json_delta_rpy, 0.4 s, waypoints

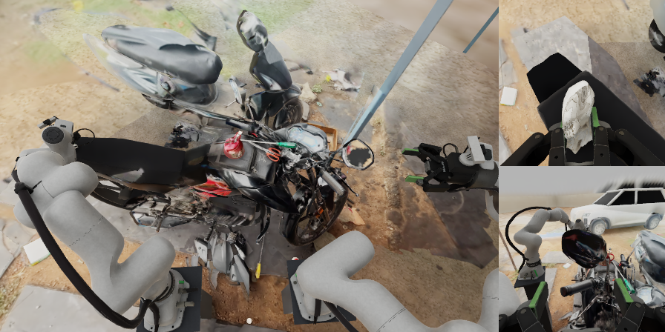R 233 -509 1319, 25 97 -5, 97 -25 0, 90. L 676 825 916, 47 42 -78, 67 -74 1, 32. Camera -142 -29 1981, 51 -3 -86, -6 -100 0

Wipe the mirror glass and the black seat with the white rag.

{"right": {"position": {"x": 0.0, "y": -0.5, "z": 0.5}, "rotation": {"roll": 0.0, "pitch": -0.3, "yaw": -0.7}}, "left": {"position": {"x": 12.2, "y": 37.4, "z": 2.0}, "rotation": {"roll": -0.4, "pitch": 0.7, "yaw": -0.4}, "grip": 0.00}}
